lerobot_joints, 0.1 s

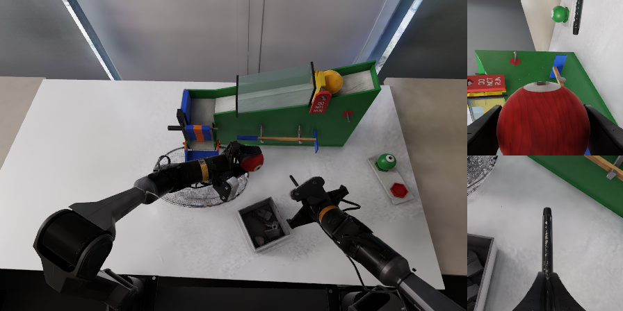R joints 37 66 -31 -26 22 19, 258 -162 154, 62 21 -76, 53 -82 21, 3. L joints -28 97 -48 62 -45 41, 334 -12 212, 40 -87 -27, -18 22 -96, 65. Camera 3 0 875, 46 5 -89, 6 -100 -2
{"right_j1.pos": 37.5, "right_j2.pos": 65.8, "right_j3.pos": -31.2, "right_j4.pos": -25.5, "right_j5.pos": 22.0, "right_j6.pos": 18.6, "right_grip.pos": 3, "left_j1.pos": -28.2, "left_j2.pos": 96.7, "left_j3.pos": -47.9, "left_j4.pos": 61.6, "left_j5.pos": -44.8, "left_j6.pos": 41.4, "left_grip.pos": 66}

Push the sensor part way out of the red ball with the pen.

{"right_j1.pos": 31.2, "right_j2.pos": 68.9, "right_j3.pos": -24.9, "right_j4.pos": -29.9, "right_j5.pos": 10.6, "right_j6.pos": 17.4, "right_grip.pos": 0, "left_j1.pos": -28.2, "left_j2.pos": 96.7, "left_j3.pos": -47.9, "left_j4.pos": 61.6, "left_j5.pos": -44.8, "left_j6.pos": 41.4, "left_grip.pos": 54}
